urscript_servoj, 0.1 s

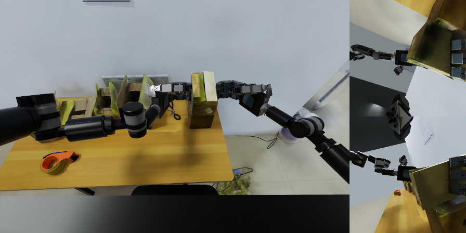R joints 105 -38 -108 -80 58 14 84, 560 -241 314, -34 92 21, -49 -36 80, 114, tips -110 -42 144, -160 -170 123, -133 -189 116, -107 -210 113. L joints -136 -74 -13 77 20 -61 2, 563 -62 318, -21 -95 21, 46 -29 -84, 114, tips -110 43 144, -159 171 119, -132 189 114, -107 211 111. Torso joints 22. Base. Head 0 54. Camera 42 2 855, 58 0 -81, 0 -100 0
servoj([1.8326, -0.6698, -1.8844, -1.4009, 1.0159, 0.2426, 1.4626]) # right
rq_move(0) # right
set_thumb([-0.110, -0.042, 0.144]) # right
set_index([-0.160, -0.170, 0.123]) # right
set_middle([-0.133, -0.189, 0.116]) # right
set_ring([-0.107, -0.210, 0.113]) # right
servoj([-2.3734, -1.2932, -0.2227, 1.3452, 0.3517, -1.0698, 0.0370]) # left
rq_move(0) # left
set_thumb([-0.110, 0.043, 0.144]) # left
set_index([-0.159, 0.171, 0.119]) # left
set_middle([-0.132, 0.189, 0.114]) # left
set_ring([-0.107, 0.211, 0.111]) # left
set_torso([0.022])
set_base([0.000, 0.000, 0.0000])
set_head([-0.0012, 0.9484])

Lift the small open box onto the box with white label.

servoj([1.9097, -0.6400, -1.9773, -1.3564, 1.0841, 0.2189, 1.4444]) # right
set_middle([-0.133, -0.188, 0.117]) # right
set_ring([-0.107, -0.209, 0.113]) # right
servoj([-2.3835, -1.3048, -0.2333, 1.3023, 0.3466, -1.0423, 0.0408]) # left
set_thumb([-0.109, 0.043, 0.144]) # left
set_index([-0.159, 0.170, 0.119]) # left
set_middle([-0.132, 0.189, 0.115]) # left
set_base([0.000, 0.000, -0.0005])
set_head([0.0003, 0.9462])
